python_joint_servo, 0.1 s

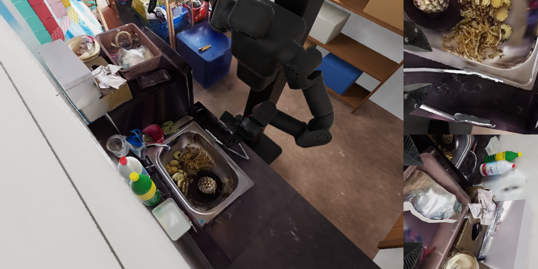R joints 62 -52 -105 -114 -45 53 80, 273 -548 526, 70 40 -59, 51 -86 1, 103. L joints -2 46 -45 -145 -34 78 -66, 248 128 100, 8 -31 -95, -97 -26 0, 49. Camera 744 468 1188, -33 -38 -87, -75 66 0
right.servo_j([1.074, -0.911, -1.836, -1.985, -0.787, 0.923, 1.397])
right.gripper.move(0.103)
left.servo_j([-0.037, 0.807, -0.780, -2.526, -0.591, 1.367, -1.146])
left.gripper.move(0.049)

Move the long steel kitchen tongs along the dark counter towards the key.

left.servo_j([-0.099, 0.767, -0.889, -2.479, -0.666, 1.370, -1.186])
left.gripper.move(0.046)
